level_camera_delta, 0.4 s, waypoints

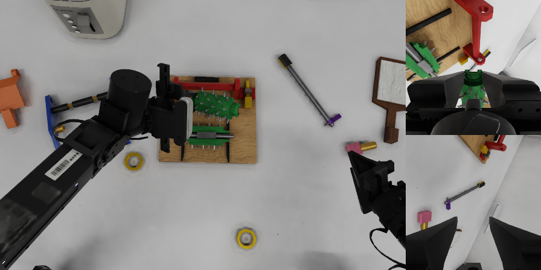R 279 588 89, -25 58 77, -39 -79 47, 45. L -20 629 225, 66 61 44, 4 -61 79, 27. Camera 759, 0 97 24, 100 0 0

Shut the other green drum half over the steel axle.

R510502490497505496501 L495526477473486522473
